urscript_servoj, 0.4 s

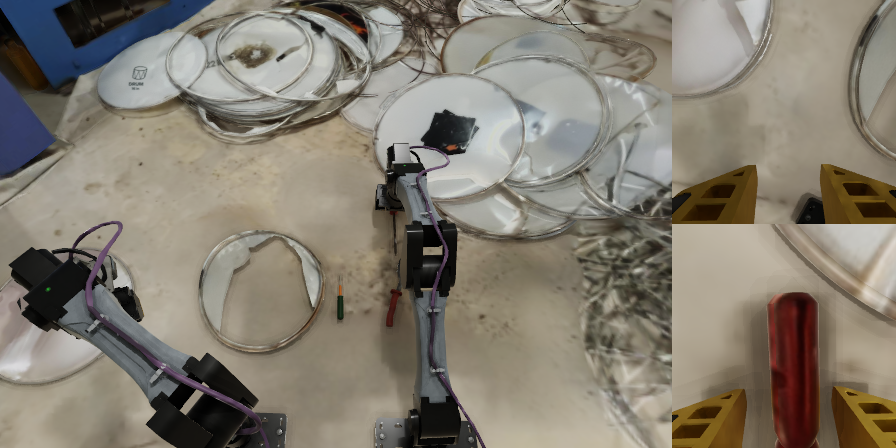R joints 4 153 135 -52 2 5, 588 -149 13, 35 0 -94, -2 -100 -1, 47. L joints 58 73 75 -75 8 30, 154 392 224, 27 16 -95, 45 -89 -2, 32. Camera -116 -5 945, 56 1 -83, 3 -100 1
servoj([0.0741, 2.6634, 2.3563, -0.9050, 0.0271, 0.0916]) # right
rq_move(127) # right
servoj([1.0079, 1.2743, 1.3059, -1.3134, 0.1461, 0.5271]) # left
rq_move(168) # left

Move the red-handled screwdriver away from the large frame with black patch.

servoj([0.0701, 2.6948, 2.3449, -0.8842, 0.0337, 0.0769]) # right
rq_move(161) # right
